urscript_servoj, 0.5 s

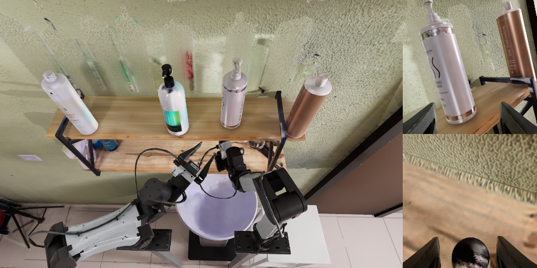R joints 23 93 28 34 -2 -1, 364 -71 64, 77 36 -52, 42 -91 0, 46. L joints -60 44 29 34 -17 21, 195 -10 383, 70 -64 32, -59 -77 -25, 53. Camera -144 -17 990, 55 3 -83, 2 -100 -2
servoj([0.3972, 1.6202, 0.4850, 0.5857, -0.0337, -0.0150]) # right
rq_move(135) # right
servoj([-1.0492, 0.7749, 0.5133, 0.6014, -0.2933, 0.3685]) # left
rq_move(117) # left

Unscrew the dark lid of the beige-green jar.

servoj([0.3920, 1.6249, 0.4845, 0.5899, -0.0433, -0.0221]) # right
rq_move(171) # right
rq_move(115) # left
